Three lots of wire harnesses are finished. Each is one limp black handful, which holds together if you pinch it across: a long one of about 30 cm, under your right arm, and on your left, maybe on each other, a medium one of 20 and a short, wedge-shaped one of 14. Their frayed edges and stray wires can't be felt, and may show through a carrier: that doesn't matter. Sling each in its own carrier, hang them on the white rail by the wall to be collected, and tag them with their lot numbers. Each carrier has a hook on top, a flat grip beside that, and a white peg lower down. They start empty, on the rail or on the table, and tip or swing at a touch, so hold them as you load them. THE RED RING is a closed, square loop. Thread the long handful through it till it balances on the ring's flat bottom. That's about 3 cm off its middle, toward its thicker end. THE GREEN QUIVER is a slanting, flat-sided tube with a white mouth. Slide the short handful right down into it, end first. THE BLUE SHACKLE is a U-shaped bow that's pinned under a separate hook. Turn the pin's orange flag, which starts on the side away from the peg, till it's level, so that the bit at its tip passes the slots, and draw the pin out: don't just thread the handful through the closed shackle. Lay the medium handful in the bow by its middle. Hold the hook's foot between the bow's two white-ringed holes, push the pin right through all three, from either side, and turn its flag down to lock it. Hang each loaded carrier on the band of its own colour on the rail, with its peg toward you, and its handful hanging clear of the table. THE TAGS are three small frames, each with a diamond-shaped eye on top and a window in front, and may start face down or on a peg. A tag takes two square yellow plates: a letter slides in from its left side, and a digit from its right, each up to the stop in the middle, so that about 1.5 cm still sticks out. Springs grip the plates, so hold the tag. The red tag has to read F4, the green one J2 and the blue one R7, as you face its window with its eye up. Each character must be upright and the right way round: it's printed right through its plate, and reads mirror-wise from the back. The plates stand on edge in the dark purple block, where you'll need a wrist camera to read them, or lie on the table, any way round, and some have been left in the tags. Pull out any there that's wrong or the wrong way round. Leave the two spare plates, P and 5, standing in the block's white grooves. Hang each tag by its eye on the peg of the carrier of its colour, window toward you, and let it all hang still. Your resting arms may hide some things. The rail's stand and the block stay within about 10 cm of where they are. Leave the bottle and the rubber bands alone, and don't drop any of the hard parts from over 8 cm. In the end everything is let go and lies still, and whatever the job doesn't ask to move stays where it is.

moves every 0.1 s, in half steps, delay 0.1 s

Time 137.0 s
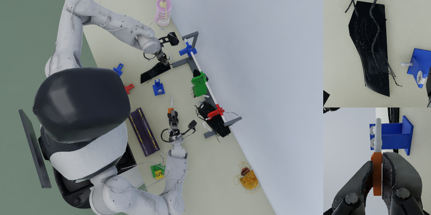C575 R517817328494510599502599490008e506755211 L503793402530595512542498409100e414700410

L483568515487496525500
L489552515492496520500
L495546511492496520500
L502542505492496520500
L503536503494496519500
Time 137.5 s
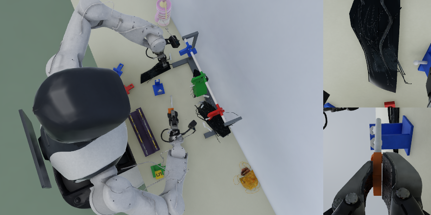C575 R517817328494510599502599490008e506755211 L501807405510599503545498411100e424705409

L500524504495498511500
L503520503496498509500
L502520501495498511500
L505518498495500511500
L502516501496498509500
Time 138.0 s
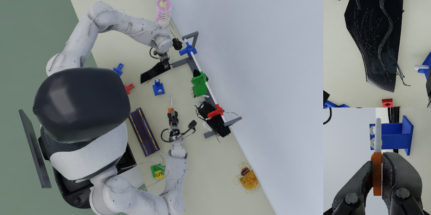C575 R517817328494510599502599490008e506755211 L502812404499600498546498411100e434708405

L504516502496498509500
L502516501496498509500
L504514502497498507500
L499508502
L499504502
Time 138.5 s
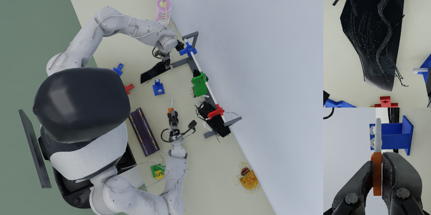C575 R517817328494510599502599490008e506755211 L503816404493600494548498412100e440711402

hold
hold
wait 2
L488526493499500502471
L481546488499500502471
L482538490500500500481
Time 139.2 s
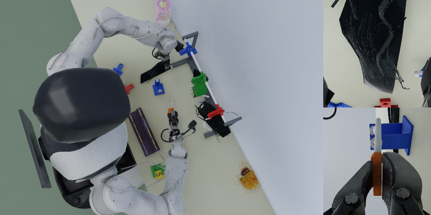C575 R517817328494510599502599490008e506755211 L502819404492599494548499412083e440712402

L491532496
L494532498
L495532496
L498516499
L500514500
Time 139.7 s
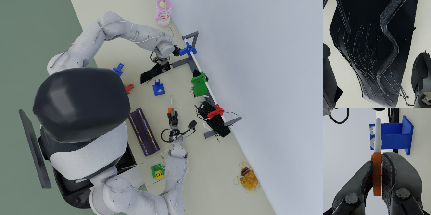C575 R517817328494510599502599490008e506755211 L499827402492599494548499412072e440717401

L502514501
L501516498
L502510501
L502510501
L502510501
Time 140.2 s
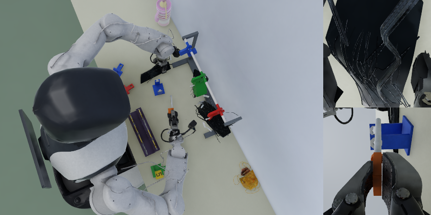C575 R517817328494510599502599490008e506755211 L499830402492599494548499412072e441719400

L503512499
L502512501
L502506501
L502504501
L502506501
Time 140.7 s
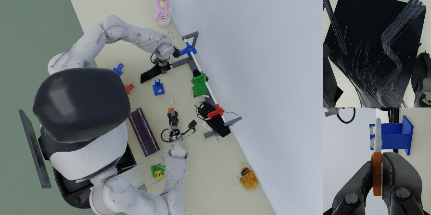C575 R517817328494510599502599490008e506755211 L499832402491599493549498413072e442720399

L502506501
L502504501
L502504501
L502506501
L502506501
L502504501
L502504501
L502506501
L502506501
L502504501
hold
L502502501
L502502501502502501495
L502502501502502501495
L503502499501502498493
L503502497501502498493
L503502497501502498493
L504502495501502498493
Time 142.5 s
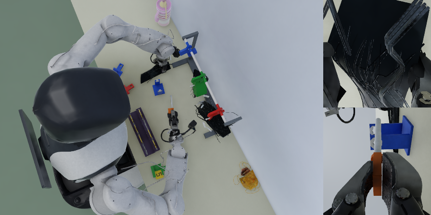C575 R517817328494510599502599490008e506755211 L499832403491599494548499412065e442720399

L501502498501500498493
L501502498500500500493
L501502498500500500493
L500502496500500500493
L499502497500500500493
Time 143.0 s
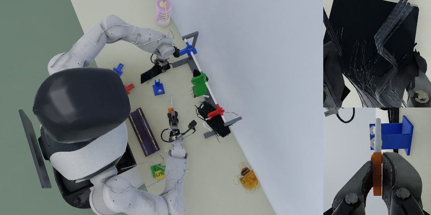C575 R517817328494510599502599490008e506755211 L500831403491599494548499412055e442720399

L499502497500502500493
L499502497500502500493
L499504497500500500493
L499504497500500500493
L499504497500500500493
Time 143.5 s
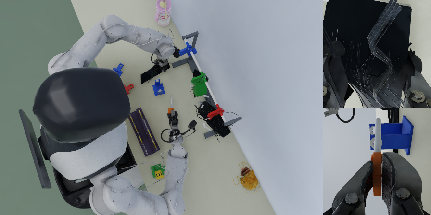C575 R517817328494510599502599490008e506755211 L500831403491599494548499412048e442720399

L497504497500500500495
L497504497500502500506
L497504497
L497504497
L497504497
L497504497
L497504497
L497504497
L497504497
L497504497
L497504497
L497504497
L497504497
L497504497
L497504497
L502482501506500485500
L507462503514500471500
